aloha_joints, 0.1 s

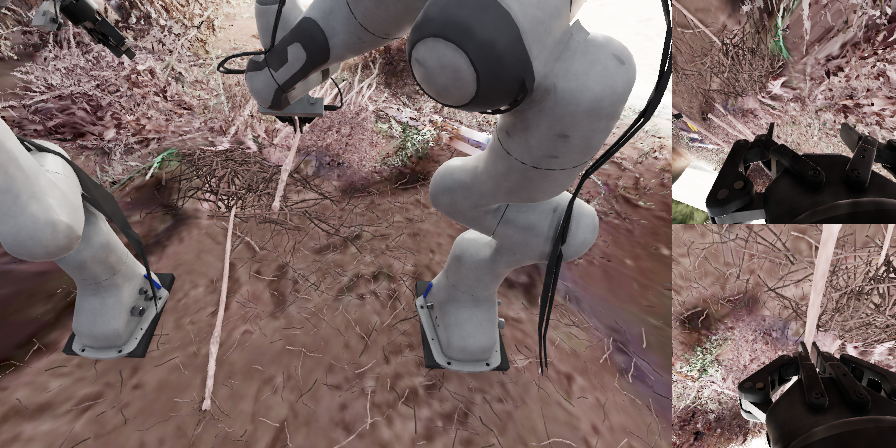R joints -32 -19 80 -133 9 139 44, 380 1 241, 27 -1 -96, 4 100 0, 11. L joints 122 13 -108 -117 -14 114 56, 540 474 347, 14 -39 -91, 62 75 -23, 88. Camera -406 -126 773, 65 3 -76, 3 -100 0
[2.134, 0.219, -1.878, -2.047, -0.251, 1.995, 0.985, 1.00, -0.554, -0.331, 1.391, -2.328, 0.152, 2.432, 0.763, 0.12]

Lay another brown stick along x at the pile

[2.134, 0.219, -1.878, -2.047, -0.251, 1.995, 0.985, 1.00, -0.900, -0.250, 1.659, -2.229, 0.104, 2.451, 0.735, 0.00]
